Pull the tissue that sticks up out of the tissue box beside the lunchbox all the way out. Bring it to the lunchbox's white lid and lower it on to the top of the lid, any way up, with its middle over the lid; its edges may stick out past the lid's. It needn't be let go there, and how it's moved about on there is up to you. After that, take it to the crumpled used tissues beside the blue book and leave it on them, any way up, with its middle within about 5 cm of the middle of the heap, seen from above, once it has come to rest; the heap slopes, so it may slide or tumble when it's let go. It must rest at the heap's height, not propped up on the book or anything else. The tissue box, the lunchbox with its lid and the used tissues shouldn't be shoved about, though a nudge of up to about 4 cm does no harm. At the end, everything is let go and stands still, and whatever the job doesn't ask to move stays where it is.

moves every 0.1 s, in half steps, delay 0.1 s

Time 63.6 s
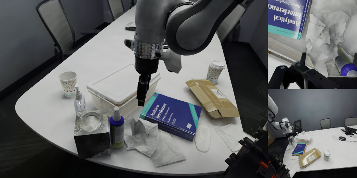C536 R512603373500600500480500402085e601463351

hold
hold
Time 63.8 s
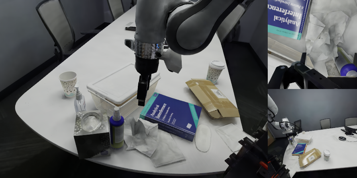C536 R512602373500600500480500402085e601463351

hold
hold
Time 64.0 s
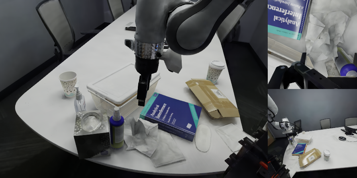C536 R512602373500600500480500402085e601463351

hold
hold
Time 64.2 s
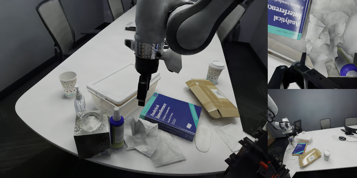C536 R512602373500600500480500402085e601463351

hold
hold
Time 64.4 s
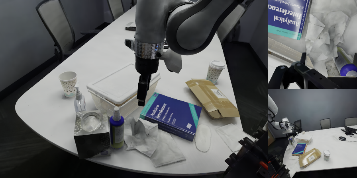C536 R512602373500600500480500402085e601463351

hold
hold
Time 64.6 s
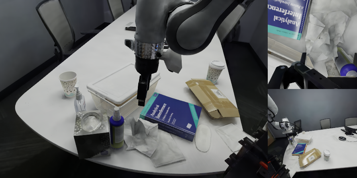C536 R512602373500600500480500402085e601463351

hold
hold
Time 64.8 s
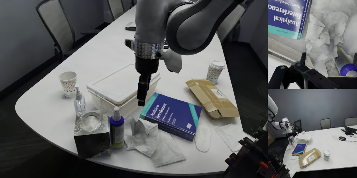C536 R512602373500600500480500402085e601463351

done
